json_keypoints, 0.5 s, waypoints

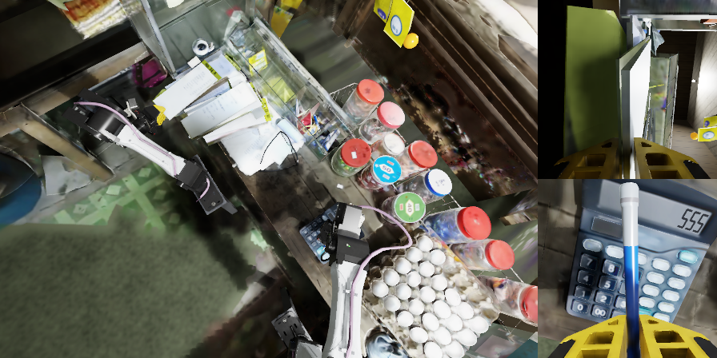R 265 -79 113, 18 5 -98, 35 -94 1, 7. L 19 617 30, 95 24 -18, 17 5 98, 8. Camera 96 18 955, 12 18 -98, 84 -54 0
{"right": {"points": [243.4, -85.3, 230.5, 260.5, -66.2, 112.4, 269.9, -91.7, 112.8]}, "left": {"points": [-95.9, 588.5, 51.2, 21.0, 617.9, 43.6, 16.3, 616.7, 16.3]}}

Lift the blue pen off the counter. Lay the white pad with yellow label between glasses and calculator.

{"right": {"points": [243.5, -85.2, 230.6, 261.4, -68.3, 112.7, 269.3, -89.3, 113.0]}, "left": {"points": [-91.1, 578.1, 137.6, 25.2, 607.2, 125.7, 21.6, 606.5, 106.0]}}
